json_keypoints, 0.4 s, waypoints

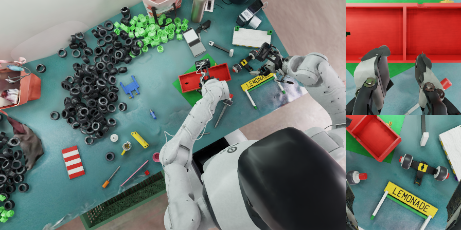R 369 -340 258, 56 32 -76, 50 -87 0, 120. L 412 -135 123, 34 -20 -92, -24 -96 12, 30. Camera 296 130 1265, 4 -2 -100, -48 -88 0
{"right": {"points": [302.1, -378.6, 349.9, 334.2, -279.4, 257.9, 404.4, -400.8, 258.4]}, "left": {"points": [371.6, -110.9, 232.8, 406.4, -159.2, 125.7, 418.6, -111.1, 119.6]}}

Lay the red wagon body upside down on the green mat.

{"right": {"points": [302.1, -378.7, 349.9, 334.0, -279.7, 257.7, 404.3, -401.0, 258.4]}, "left": {"points": [392.1, -127.3, 167.6, 426.2, -173.9, 59.7, 438.5, -127.0, 54.3]}}
